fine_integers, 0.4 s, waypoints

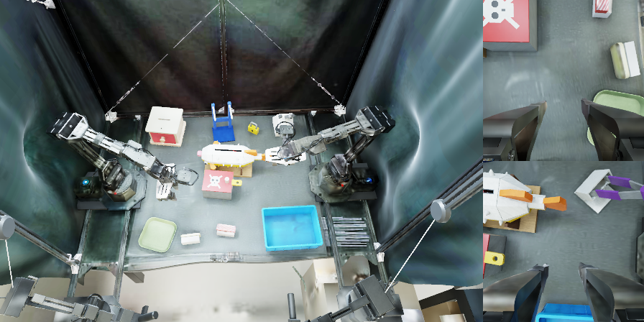R -2 -208 219, 37 10 -92, 3 -100 -9, 31. L -87 211 134, -8 -30 -95, -99 13 4, 41. Camera -690 -14 1340, 53 -3 -85, -4 -100 1
-200,-20794,21933,-29912,-149,-5778,3063,-8680,21112,13405,18973,-21453,2530,4100

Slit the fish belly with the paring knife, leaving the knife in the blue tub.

10181,-26243,22004,-29864,-289,-8032,2988,-10145,22971,17103,20035,-23970,234,4026
